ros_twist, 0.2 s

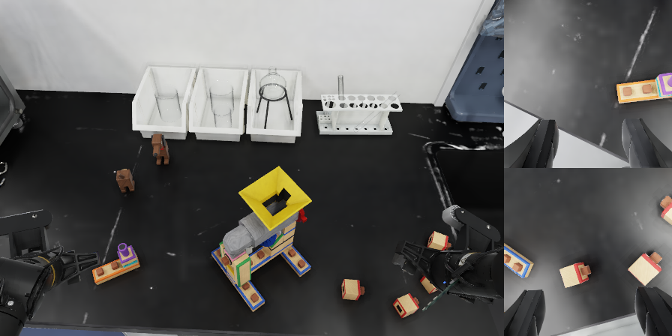R 284 -249 177, 43 18 -88, -30 -89 -33, 56. L 248 375 195, 47 36 -81, 40 -90 -17, 41. Camera -1 24 766, 65 3 -76, 5 -100 0

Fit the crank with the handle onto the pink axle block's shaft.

right_twist: {linear: {x: 0.000, y: 0.000, z: 0.000}, angular: {x: 0.00, y: 0.00, z: 0.00}}
right_gripper: {position: 0.056}
left_twist: {linear: {x: -0.017, y: 0.024, z: -0.016}, angular: {x: -0.09, y: 0.04, z: 0.20}}
left_gripper: {position: 0.042}
